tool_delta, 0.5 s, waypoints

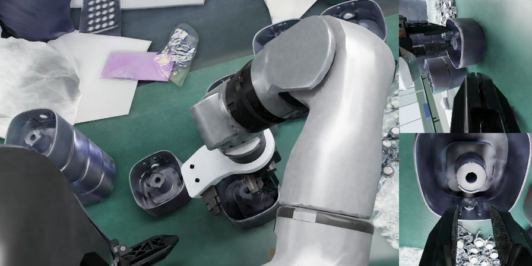R -134 656 265, 0 100 0, -34 0 94, 28. L -259 636 180, 74 47 49, -39 89 -26, 0. Camera 702, -29 84 45, 94 33 0

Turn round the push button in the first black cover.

R503497502500499499499 L500501501500499499500
